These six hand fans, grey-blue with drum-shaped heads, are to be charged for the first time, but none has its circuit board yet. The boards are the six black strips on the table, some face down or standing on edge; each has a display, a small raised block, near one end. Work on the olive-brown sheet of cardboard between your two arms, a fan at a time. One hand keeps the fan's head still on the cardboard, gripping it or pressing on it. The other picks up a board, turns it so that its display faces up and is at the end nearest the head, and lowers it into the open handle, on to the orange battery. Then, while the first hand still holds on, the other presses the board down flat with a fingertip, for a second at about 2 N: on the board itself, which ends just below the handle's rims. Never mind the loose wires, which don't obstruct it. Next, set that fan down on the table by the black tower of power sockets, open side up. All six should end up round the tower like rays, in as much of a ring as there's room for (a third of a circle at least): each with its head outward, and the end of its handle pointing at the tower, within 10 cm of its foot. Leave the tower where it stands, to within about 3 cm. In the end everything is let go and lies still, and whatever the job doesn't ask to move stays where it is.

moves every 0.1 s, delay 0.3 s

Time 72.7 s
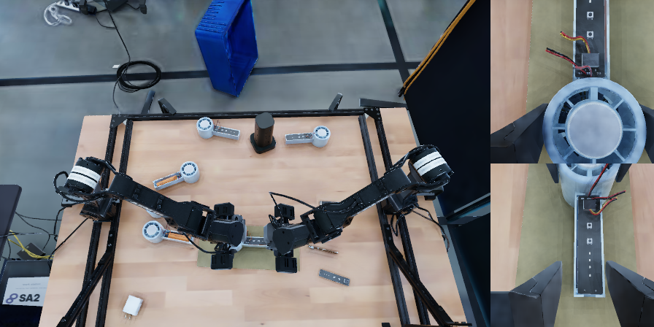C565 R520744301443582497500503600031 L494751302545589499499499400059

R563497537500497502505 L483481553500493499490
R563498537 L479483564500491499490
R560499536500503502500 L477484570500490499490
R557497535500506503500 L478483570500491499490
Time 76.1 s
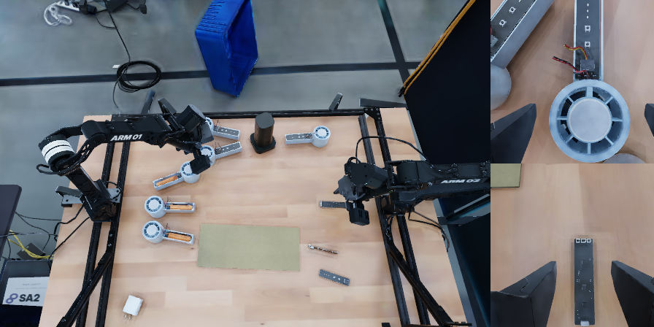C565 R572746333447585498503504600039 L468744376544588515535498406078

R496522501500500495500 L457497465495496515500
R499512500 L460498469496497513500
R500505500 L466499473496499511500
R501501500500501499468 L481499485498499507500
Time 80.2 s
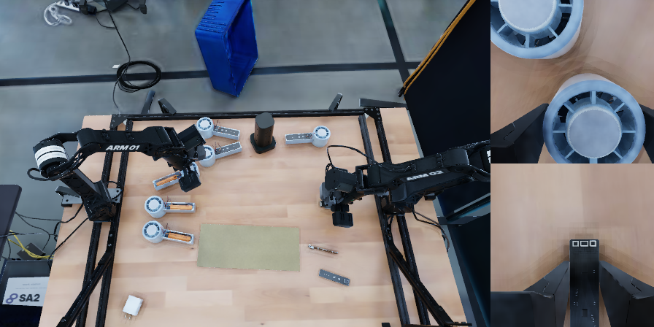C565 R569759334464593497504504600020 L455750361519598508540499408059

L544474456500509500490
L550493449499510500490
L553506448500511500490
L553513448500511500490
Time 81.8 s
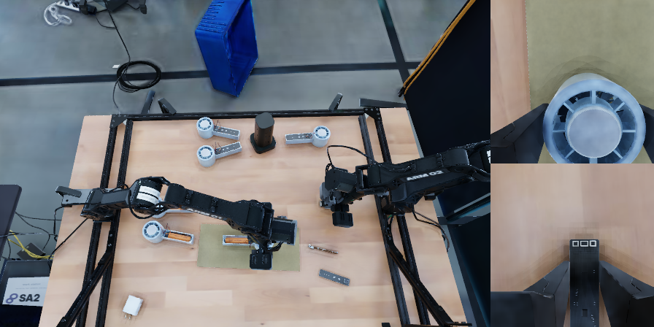C565 R569759334464593497504504600020 L516750302520598498497499400059

L500501500500500501521
L500500501500500500517
hold
hold
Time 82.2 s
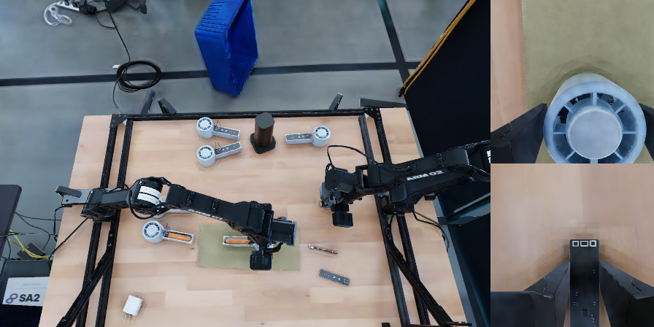C565 R569759334464593497504504600020 L516751302520598498497499400077

hold
hold
hold
hold
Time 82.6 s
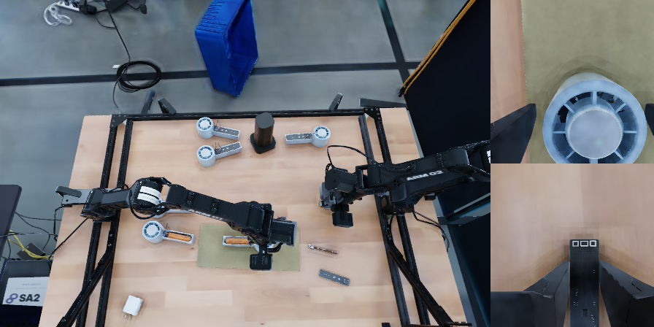C565 R569759334464593497504504600020 L516751302520598498497499400078

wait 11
R498492500500502502490 L500491500
R495484501500504503490 L500481500
R481474505499511510490 L499471501500499499500
R469468508498517516490 L498468502
R457464511493526524490 L488476507499492493500
R450463513490531530490 L479486513498486488500
R445461514486533534490 L466491523495476480500
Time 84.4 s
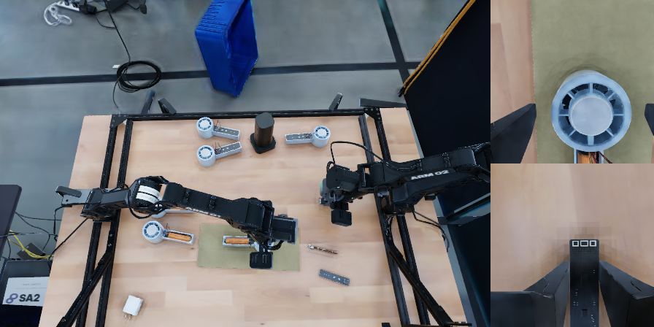C565 R565753335458591500513506599020 L516744302520598498497499400078

R445461514483532535490 L461484529493471473500
R446461515479530536490 L460481533489466468461
R447460515476528538490 L463480535486465467461
R447459515473525540490 L472479534482466466473
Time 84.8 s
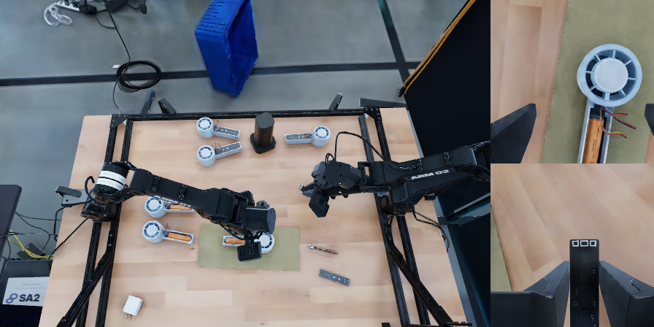C565 R545740340429569514546531583020 L506736308539592502519494402078

R447459514471522541490 L477479535480467465493
R450460513470518540490 L485479535477469464500
R453462513471515540490 L490478534476470463500
R463470511476510532490 L498476534473473461500
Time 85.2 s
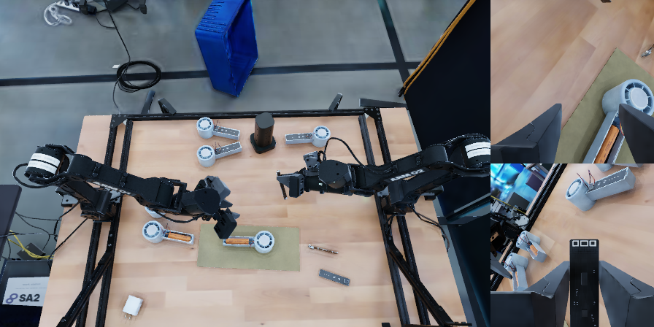C565 R523726345410534528544578545020 L492728322574566515552459425040

R472477508482507525490 L504476533472475459500
R484485504491503514490 L509480530474481462500
R493492502496501507490 L512482526477484466500
R498496500 L510487518484490477500
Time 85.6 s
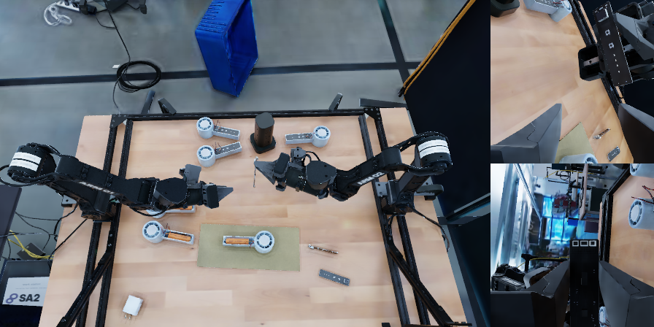C565 R506714349408503540506600507020 L490719336590529534540414467040

R499496500 L508491511489494485500
R499496499 L504496506495497493500
R499496500 L502498502499499497500
R499496500
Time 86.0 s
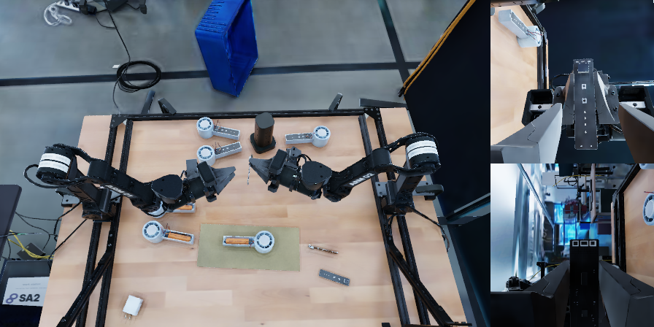C565 R503712350409498542498600501020 L494712344588502548504400498040

R499497500
R499498500
hold
hold
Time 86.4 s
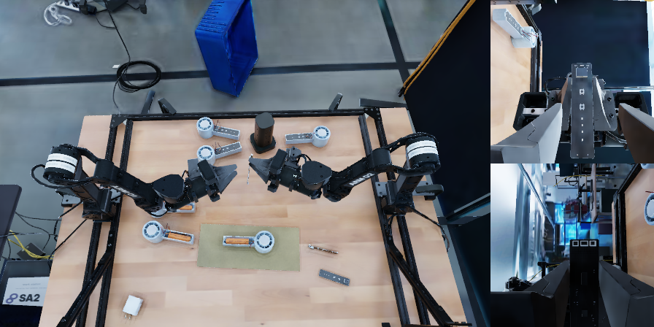C565 R503712350409497542498600501020 L494712345587500549500400500040

hold
L502501500
L503502499
L509501498
L514501497
L516500498
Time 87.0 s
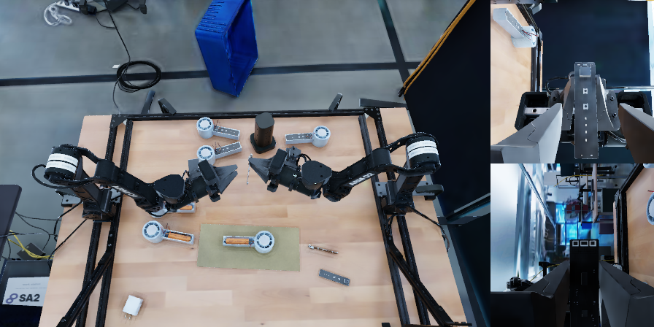C565 R503711350409497542497600501020 L495712345587500549500400500040

L516501498
L511500499
L507499499
L502499500
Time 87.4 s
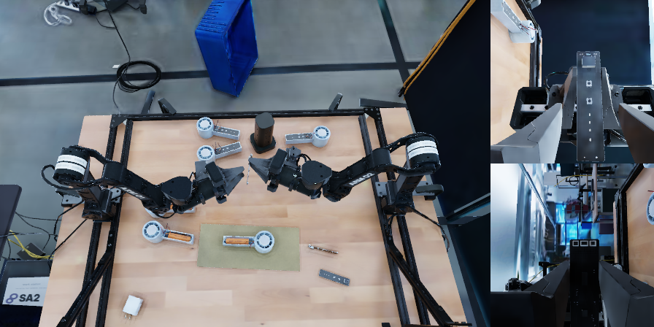C565 R503711350409497542497600501020 L500713344587500549500400500040

hold
L500500500500501500467
L500500500500501500467
L499501500500500500479
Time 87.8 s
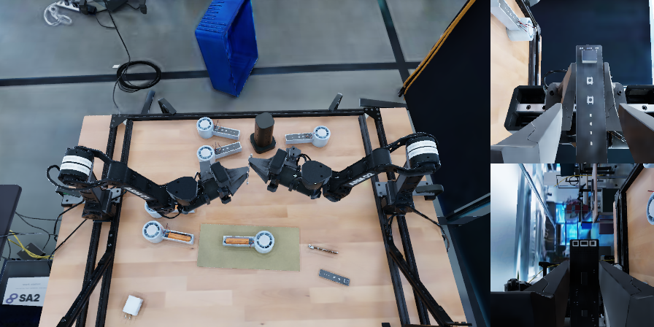C565 R503711350409497542497600501020 L503712344587500549500400500040

L499500500500500500489
L500501500500500500488
L500500500500500500488
hold
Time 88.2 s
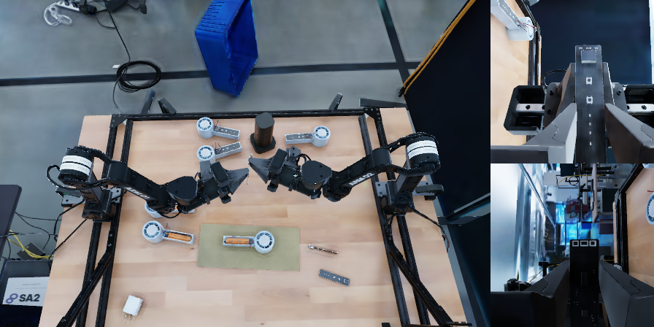C565 R503712350409497542497600501020 L503712344588500548500400500019

hold
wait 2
R500500499500500499523
R500499500500500500523
R500499500500500500518
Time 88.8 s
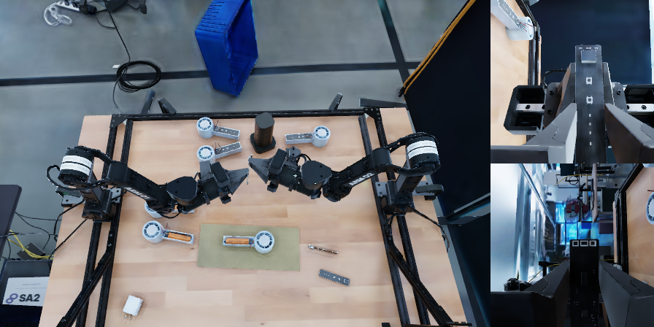C565 R502712350409497542497600501020 L503712344588499548499400500019

hold
hold
hold
hold
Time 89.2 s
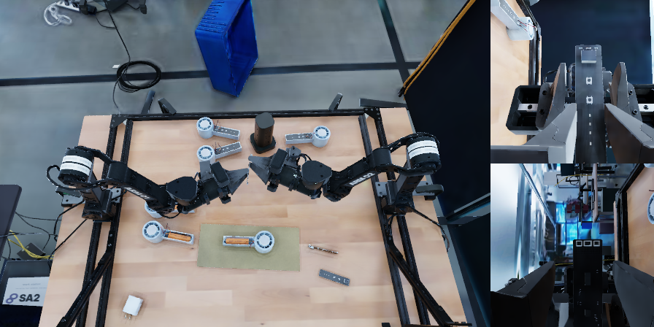C565 R503711350409497542497600501041 L503713344588500548500400500019

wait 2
R508500499 L499500499501500501490
R515500498 L498501498501501502490
R522504492503499496500 L492505492507504509490
R526506487506497492500 L486508485512507516490
R517512477514492482500 L476512476521512525490
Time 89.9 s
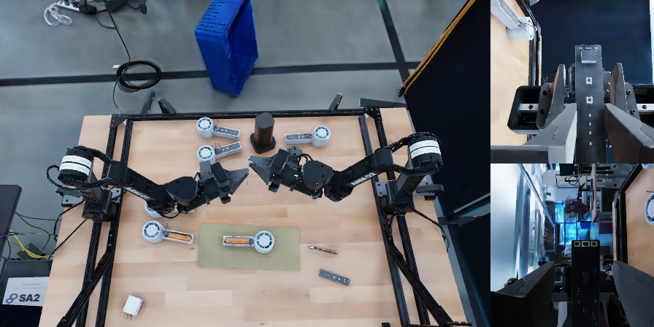C565 R504711350409497542498600501041 L503713344588500548500400499019

R507516469520488475500 L469516470526516532490
R499521459528482468538 L465518465530521535490
R497523454532478465538 L463518464531525535490
R496524452533473464526 L462517463531529533490
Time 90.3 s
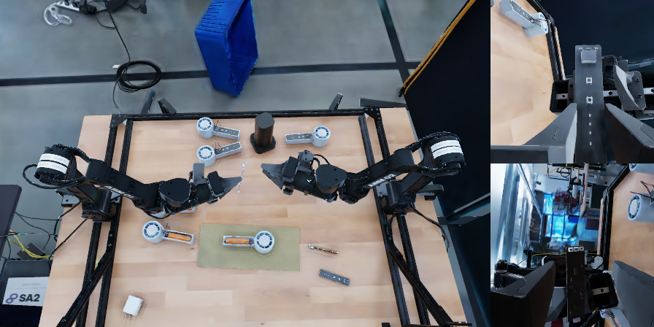C565 R512714343407507536513598514041 L496715337591515539524405478019

R496523453533471466507 L462517464531531531490
R497523453532468468500 L462517464530534529490
R498524452532467469500 L461517464529536529490
R498522455529467472500 L465515467525535525490
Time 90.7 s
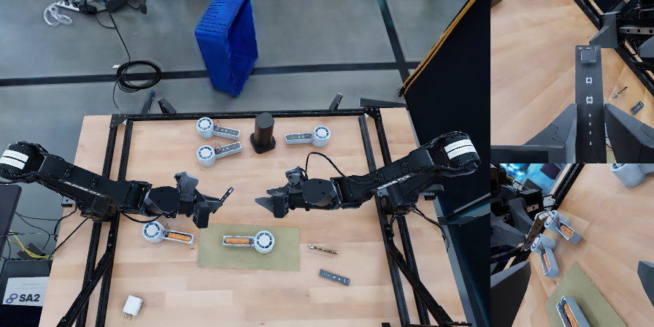C565 R512724326410541515541567561078 L481722322586547518545443431019

R498522459525468474500 L469513471521533522490
R498515471518475481500 L478509480514523515490
R500511478512482487500 L485506486509516510490
R500505490506492494500 L494503494504507504490
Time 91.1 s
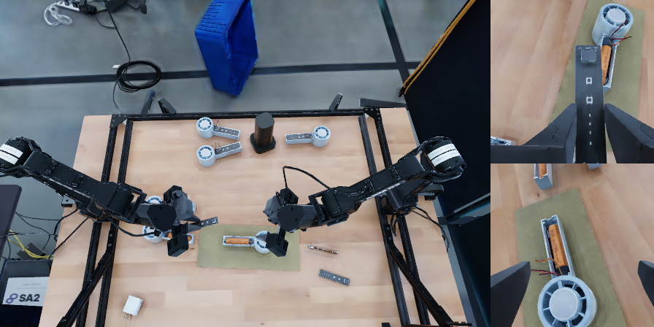C565 R512733308431572501522520596079 L467728308568574502517487402019

R500502496502497498500 L498500498501503501490
hold
hold
hold
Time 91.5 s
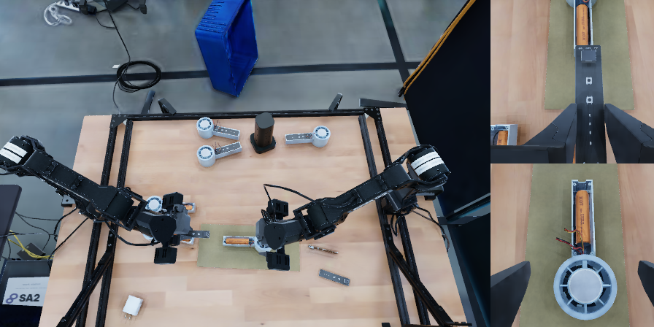C565 R513737301443582499502503600079 L462730303558582498497499400019

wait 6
R500504500 L505503500
R500509500 L510505500
R501517501 L521510499500499500490
R501521501 L530514497
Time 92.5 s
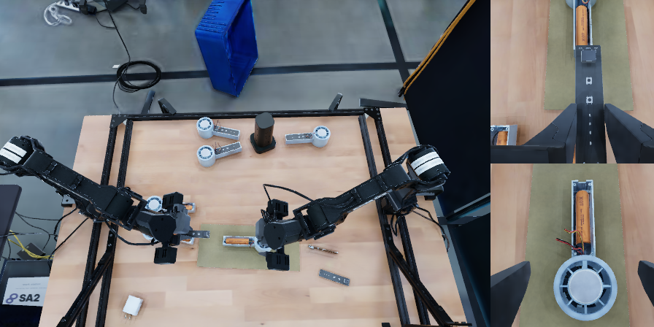C565 R512737301443582498502503600079 L462730303558581498497499400019

R502525502 L538517498
R501526501 L540517498
R501519501 L540518498
R500511501 L539518497
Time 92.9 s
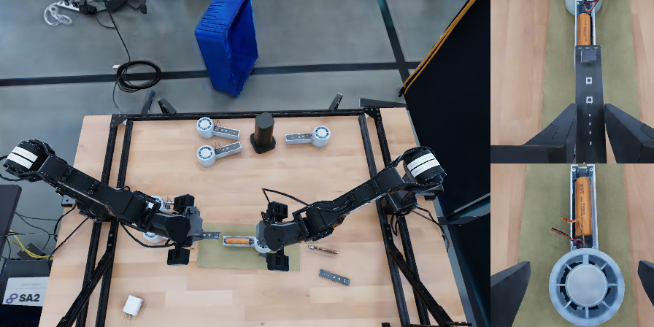C565 R513744301443582498502503600079 L471735303558582499499499400019

R500504500500500500464 L533516498
R500501499500500500464 L527513498
R500499500500500500475 L516507499
R499499501500500500485 L507503500501501499490
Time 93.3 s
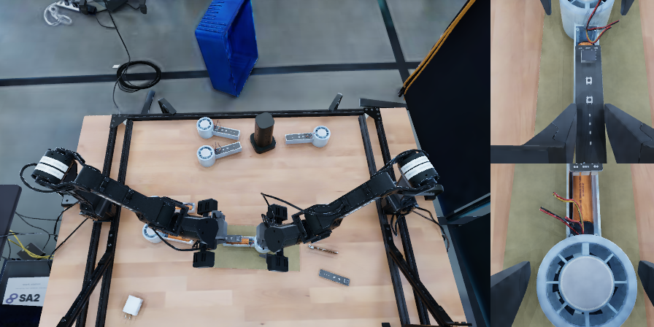C565 R513751302443582498502504600073 L486743303557582498498499400019

R499500500500500500484 L502500500
R500500499500500500484
R499499500
hold
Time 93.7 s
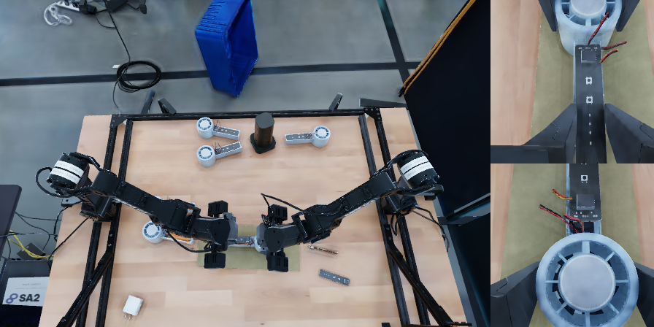C565 R513751302444583498502504600059 L492745303558582498498499400019

L502500499
L504500499
L505502499499500500490
L504502500
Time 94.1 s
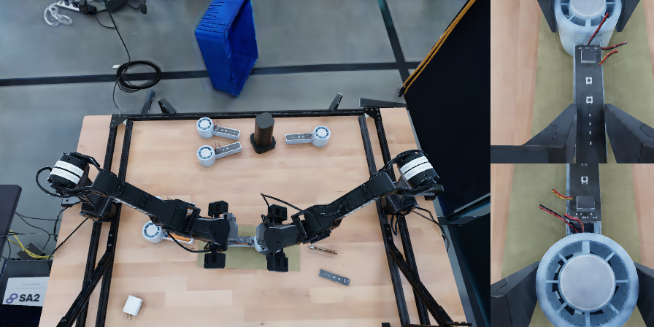C565 R513751302444583498502503600059 L492745302558581498497500400019

L503504500
L501506500
L500505499
L499505500
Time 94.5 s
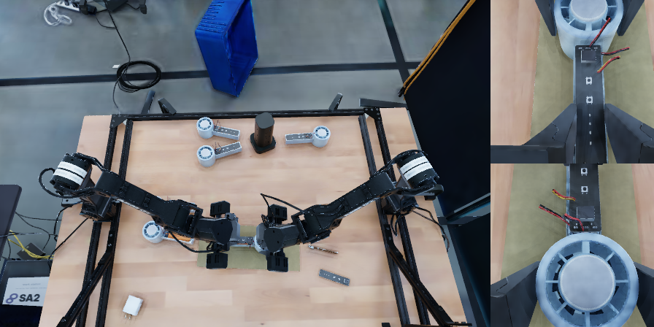C565 R513751302444583499502503600059 L494746302558582498498499400019

L500503500
hold
hold
hold
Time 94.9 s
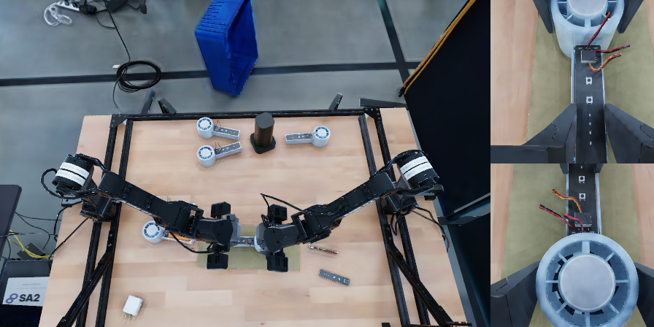C565 R513751302444583498502503600059 L494748302558581498497499400019

hold
L500500500500500500514
L499500500500500501513
L500500500500500500510
hold
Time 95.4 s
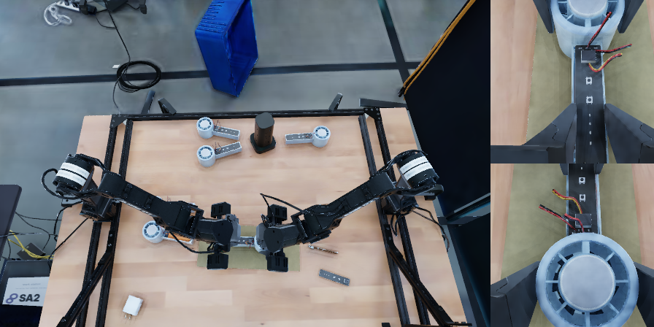C565 R513751302444583498502503600059 L494748302558581498498499400020

hold
hold
hold
hold
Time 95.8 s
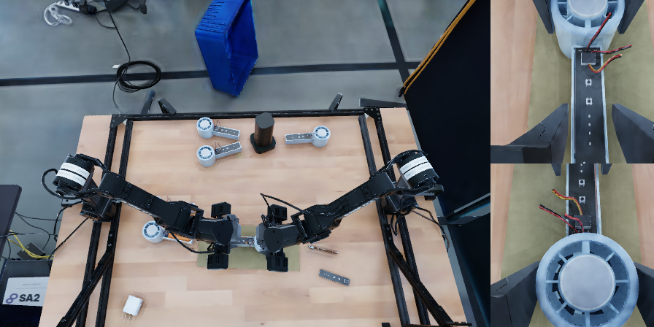C565 R513751302444583498502503600059 L494748302558581498498499400031

L500496500
L500494501
L503495506
L505498512
L505501512
L505503509
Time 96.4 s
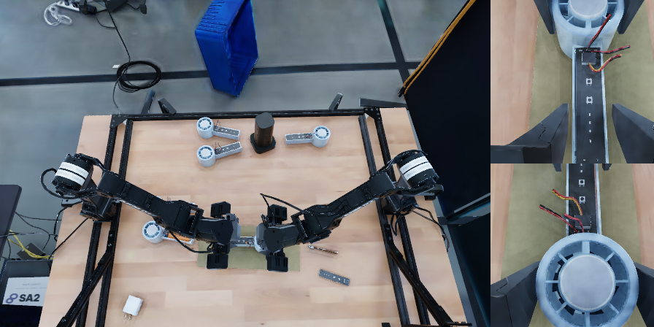C565 R513751302444583498502503600059 L494747303558582498498499400031

L502505504
L501506501
L500504500
L499503500
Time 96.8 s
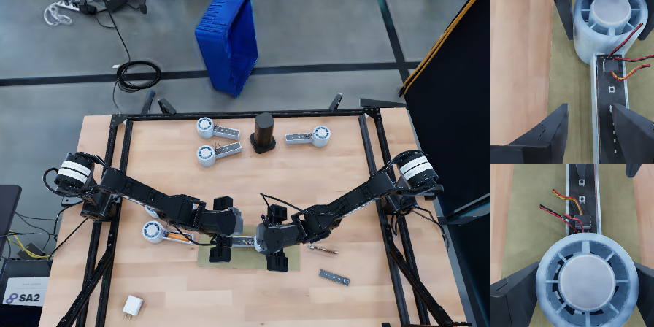C565 R513751302444583498502503600059 L496748307558582498498499400031

hold
hold
hold
hold
